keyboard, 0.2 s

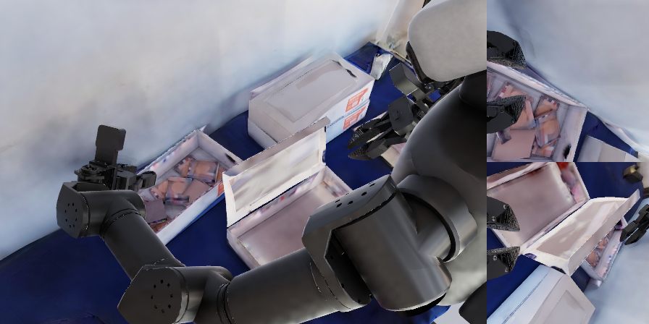R 243 896 748, -71 71 -2, -2 0 100, 21. L -236 974 748, 24 64 72, 95 0 -32, 38. Camera 1062, 0 78 62, 100 0 0

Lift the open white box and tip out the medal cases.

R> x1 L> d4 f16 w11 x1
